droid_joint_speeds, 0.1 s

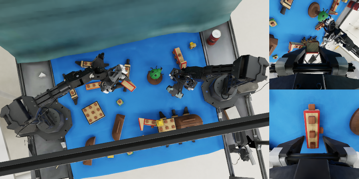R joints -25 -6 56 2 36 -64, 87 -264 15, 0 0 -100, 70 71 0, 55. L joints 24 -8 19 -34 46 -70, 89 44 248, -12 -66 -75, 39 -72 57, 31. Camera -193 47 1399, 20 -3 -98, -18 -98 0

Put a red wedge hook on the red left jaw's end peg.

[0.01, -0.01, 0.01, 0.00, 0.00, 0.02, 0.77, -0.02, 0.01, -0.02, 0.02, 0.00, -0.04, 1.00]
